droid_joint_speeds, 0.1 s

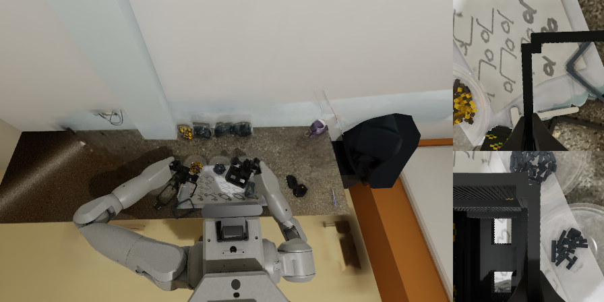R joints -7 -20 19 110 53 -54 88, 505 -94 173, 21 36 -91, 89 -45 2, 7. L joints 64 65 -91 -108 3 14 65, 455 242 173, -12 -24 -96, -91 41 1, 5. Camera 31 24 1465, 43 -2 -90, -4 -100 0

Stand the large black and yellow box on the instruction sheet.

[0.14, 0.16, 0.09, -0.10, -0.04, -0.01, -0.36, 1.00, 0.06, 0.01, -0.02, 0.03, -0.09, -0.22, 0.08, 1.00]
